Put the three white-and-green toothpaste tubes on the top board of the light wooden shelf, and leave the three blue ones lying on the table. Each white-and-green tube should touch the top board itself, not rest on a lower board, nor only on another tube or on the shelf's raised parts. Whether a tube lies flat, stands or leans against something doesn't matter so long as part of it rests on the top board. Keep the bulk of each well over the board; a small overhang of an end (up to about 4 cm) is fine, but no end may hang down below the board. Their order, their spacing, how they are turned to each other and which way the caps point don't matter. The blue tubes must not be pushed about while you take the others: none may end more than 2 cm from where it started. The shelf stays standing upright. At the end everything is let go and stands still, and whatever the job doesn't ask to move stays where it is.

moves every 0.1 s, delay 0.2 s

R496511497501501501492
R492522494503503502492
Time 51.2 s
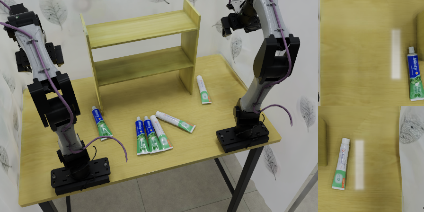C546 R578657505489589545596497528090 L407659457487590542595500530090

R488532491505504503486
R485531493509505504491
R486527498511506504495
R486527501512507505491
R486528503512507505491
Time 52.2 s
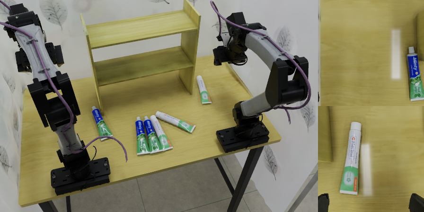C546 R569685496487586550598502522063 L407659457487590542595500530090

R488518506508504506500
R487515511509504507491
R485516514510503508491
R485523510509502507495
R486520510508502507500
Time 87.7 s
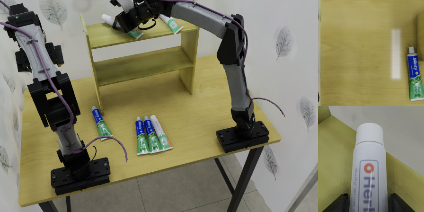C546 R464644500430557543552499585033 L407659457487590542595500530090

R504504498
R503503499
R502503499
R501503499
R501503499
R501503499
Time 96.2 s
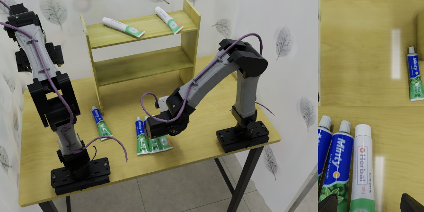C546 R508714439478575562594498535051 L407659457487590542595500530090

R494521516505500501500
R493520515504500501500
R493518513503500502500
R492515509
R493515508
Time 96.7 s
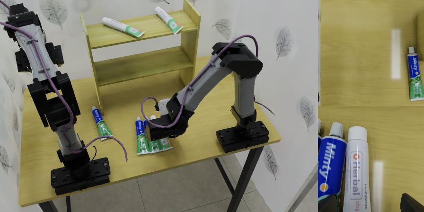C546 R507720443478572566594498534051 L407659457487590542595500530090

R494513507
R496513507
R497510506
R497509505
R498507504
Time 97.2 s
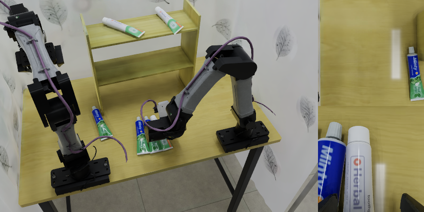C546 R506725445477571567594499534051 L407659457487590542595500530090

R499507504
R503506504
R505505505
R507504506
R508502506
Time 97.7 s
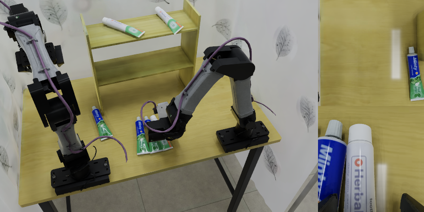C546 R505727446476571566594500534051 L407659457487590542595500530090

R508500506
R511500507
R511500506500499497500
R511500506499499497500
R507499504499499497500
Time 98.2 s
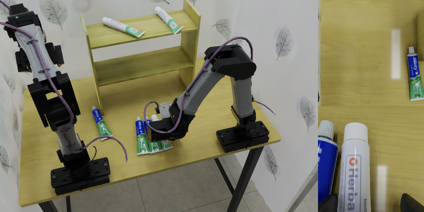C546 R507728447475570567594501534051 L407659457487590542595500530090

R504497502499499497500
R500497500499500497500
R498495499499500497500
R497495498499500497500
R496496498
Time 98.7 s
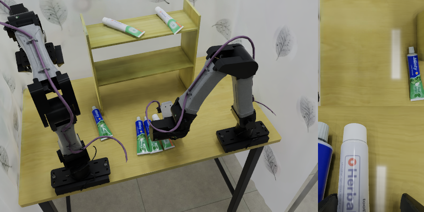C546 R508727448475569568594500535051 L407659457487590542595500530090

R498498499
hold
hold
hold
hold
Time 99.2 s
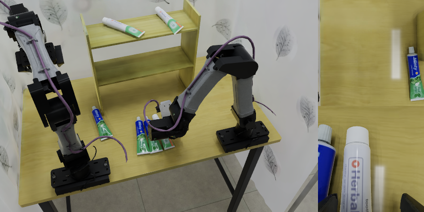C546 R508726448476570568594499535051 L407659457487590542595500530090

hold
hold
R500502499
R501502500
hold
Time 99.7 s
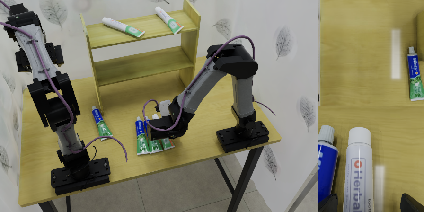C546 R507726447476570567594498535051 L407659457487590542595500530090

hold
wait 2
R498502500
R496503500
R496506501
R495507502
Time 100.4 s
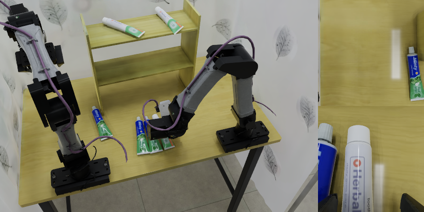C546 R508726447477571567594498534051 L407659457487590542595500530090

R494508503
R494508503
R496507502
R497507502
R498508503
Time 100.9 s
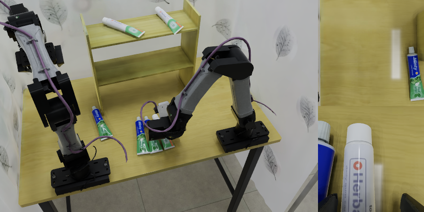C546 R506729449478571567594497534051 L407659457487590542595500530090

R499508503
R500508503
R501506501
R501505501
R502503500
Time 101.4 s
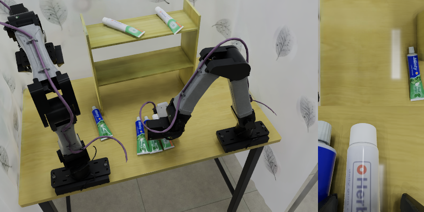C546 R505731449477571567594497534051 L407659457487590542595500530090

R502503500
R502503500
R502503500
R502503500
hold
hold
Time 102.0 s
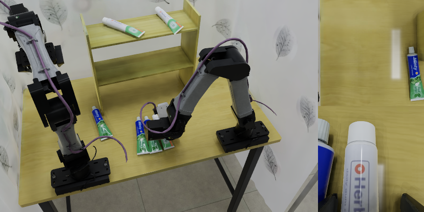C546 R506731450477571567594498534051 L407659457487590542595500530090

hold
hold
R500500500500500500460
R500500500500500500460
R501500501500500499467
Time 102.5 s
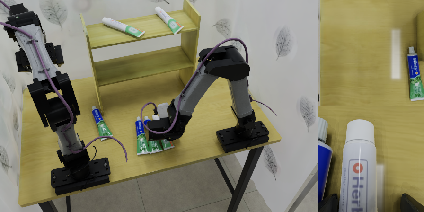C546 R506732450477571567594498534042 L407659457487590542595500530090

R501500500500500499468
R501500500500500499468
R501488501
R502476501
R507456504501499500490
R509438506
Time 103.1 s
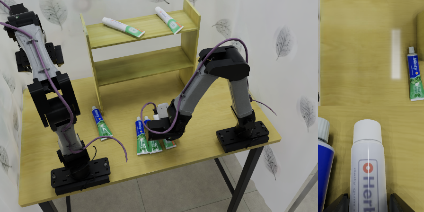C546 R506732450477571567594498535033 L407659457487590542595500530090

R513426510502498504490
R520426514504498503490
R526428517505497500490
R529429518506497499490
R528427520507497499490
